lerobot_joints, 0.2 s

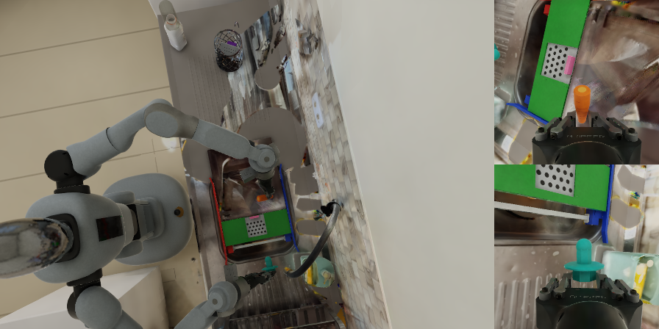R joints -26 38 -5 108 -42 -31 -77, 583 -302 86, 62 -3 -78, 78 5 62, 38. L joints 145 72 -81 -55 -19 -44 41, 634 -4 66, 3 -47 -88, -25 85 -46, 21. Camera 537 16 1456, 3 9 -100, 98 -19 1
{"right_j1.pos": -26.4, "right_j2.pos": 38.5, "right_j3.pos": -5.2, "right_j4.pos": 108.3, "right_j5.pos": -42.0, "right_j6.pos": -31.0, "right_j7.pos": -77.0, "right_grip.pos": 37, "left_j1.pos": 144.8, "left_j2.pos": 72.4, "left_j3.pos": -81.5, "left_j4.pos": -55.2, "left_j5.pos": -19.1, "left_j6.pos": -44.3, "left_j7.pos": 41.2, "left_grip.pos": 20}

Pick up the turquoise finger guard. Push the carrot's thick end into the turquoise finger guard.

{"right_j1.pos": -29.4, "right_j2.pos": 39.0, "right_j3.pos": 1.2, "right_j4.pos": 108.9, "right_j5.pos": -34.2, "right_j6.pos": -31.0, "right_j7.pos": -74.3, "right_grip.pos": 0, "left_j1.pos": 148.3, "left_j2.pos": 72.0, "left_j3.pos": -85.4, "left_j4.pos": -50.9, "left_j5.pos": -26.6, "left_j6.pos": -43.3, "left_j7.pos": 45.5, "left_grip.pos": 0}
